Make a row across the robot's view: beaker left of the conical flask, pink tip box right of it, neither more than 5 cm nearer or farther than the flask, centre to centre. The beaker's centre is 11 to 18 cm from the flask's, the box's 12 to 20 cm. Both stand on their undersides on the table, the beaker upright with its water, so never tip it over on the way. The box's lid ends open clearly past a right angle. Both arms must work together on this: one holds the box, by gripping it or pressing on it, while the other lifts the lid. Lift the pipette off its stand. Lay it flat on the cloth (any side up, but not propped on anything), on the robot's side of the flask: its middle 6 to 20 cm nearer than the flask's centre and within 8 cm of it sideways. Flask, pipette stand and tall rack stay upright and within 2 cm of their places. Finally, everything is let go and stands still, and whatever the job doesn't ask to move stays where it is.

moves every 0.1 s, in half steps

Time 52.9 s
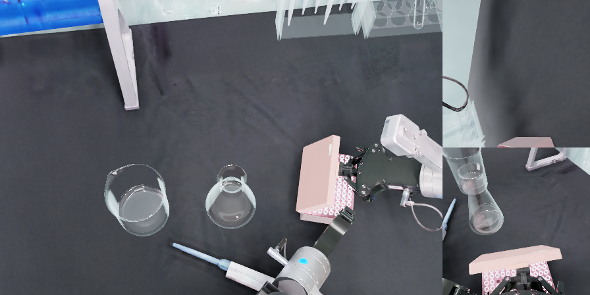C570 R544726328420554526531501595000e635664246 L554740315551553568466585460000e448696238

R455490510500498494500 L498506498
R453494512500500494500 L498506498
R451500510498500494500 L498506498
R454502508 L498506498
R457508510500498496500 L498506498
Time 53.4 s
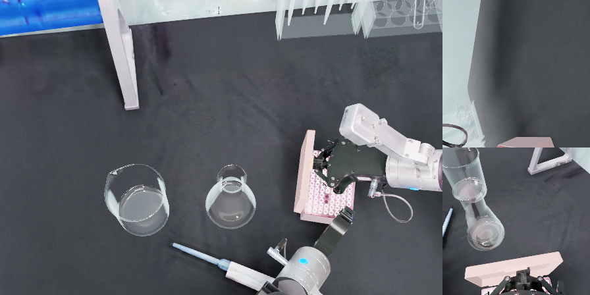C570 R533726330423558525531501595000e629666251 L554740315551553568466585460000e448696238

R463516510498500494500 L498506498
R466516508498500494500 L498506498
R470518507 L498506498
R478516505500498496500 L498506498
R486516503 L498506498
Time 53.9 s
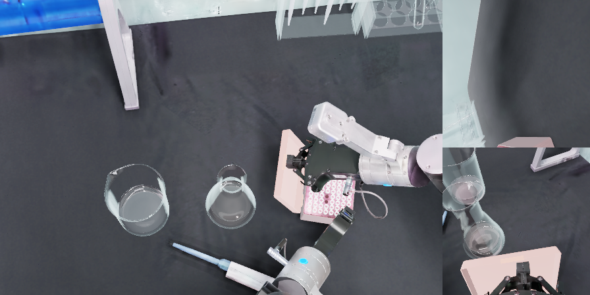C570 R526730332425561524531501595000e624668256 L554740315551553568466585460000e448696238

R492506504 L498506498
L498506498
R514486497 L498506498
R528470493 L498506498
R540450494 L496492494
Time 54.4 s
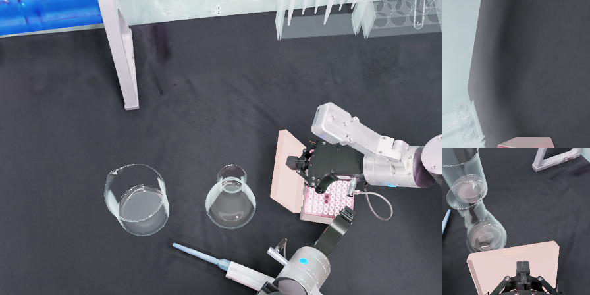C570 R528727330425562523530501595000e626666254 L553740314551553568466585459000e448696238

R540438494e535478474 L492478490
R532448496e527484477 L494472492
R540462492502502500515 L489462483
R555468485500502500515 L479454471
R557472487500502500511 L479456471
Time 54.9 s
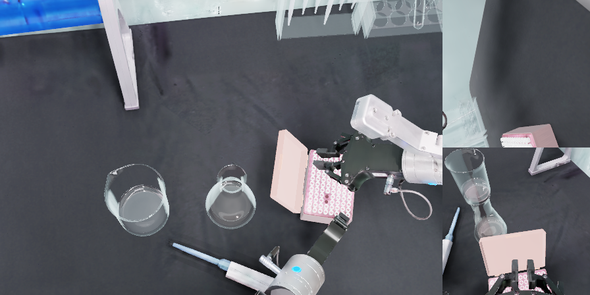C570 R539716328425561524531500595013e634661248 L550733310550554568465584458000e443695238

R561476487500500498519 L479454469502502498514
R565476483500500498517 L474450465502502498512
R561476489500502500511 L476454467502500500510
R544484492500502500511 L475458471502500500520
R532492494500500500509 L479460473502502498519
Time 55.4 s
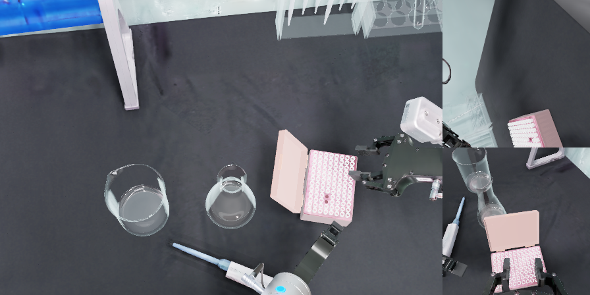C570 R551711324425562524531501595035e640655241 L543723302550554567465584458023e435692236

R522492493500500500506 L481464477502502498512
R520492497 L485470481
R514494497 L489476485
R508498498 L490480490502500500510
L492484490502500500510
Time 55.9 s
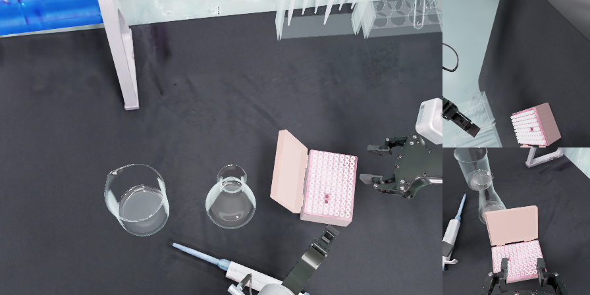C570 R555710324425562524531501595039e642653239 L539717297550554568465584459036e430690235

L494484492502500500506
L494486492
L494484492
L494486492
L496488494
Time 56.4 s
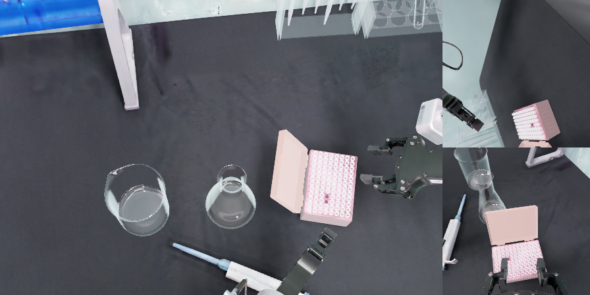C570 R555710323425562524531501595039e642653239 L538715296550554568465584459039e428689235

L498492496
L500494498
L502496500
L502496500
L502496500
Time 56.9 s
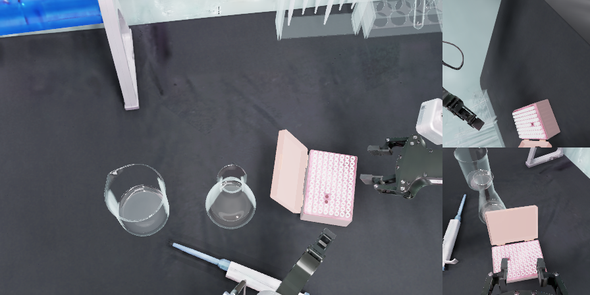C570 R555710323425562524531501595039e642653239 L537715295550554568465584459039e428689235

hold
hold
hold
hold
hold
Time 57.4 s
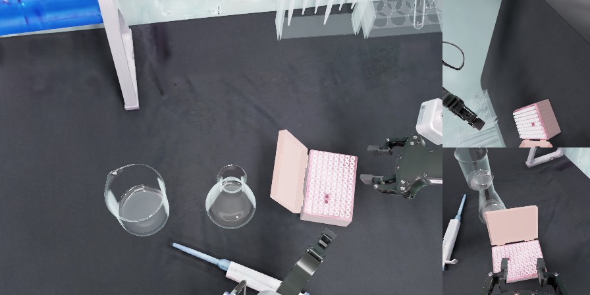C570 R555710323425562524531501595039e642653239 L538714295550553568465584459039e428688235

hold
hold
hold
hold
hold
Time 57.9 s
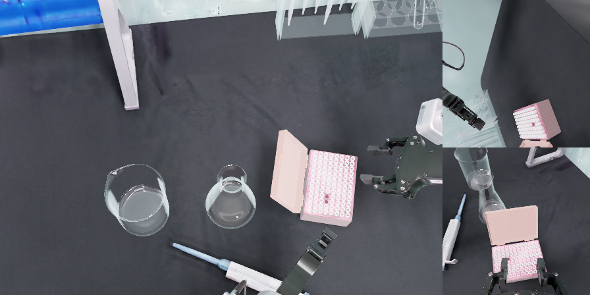C570 R555710323425562524531501595039e642653239 L538714295550553568465585459039e428688235

done
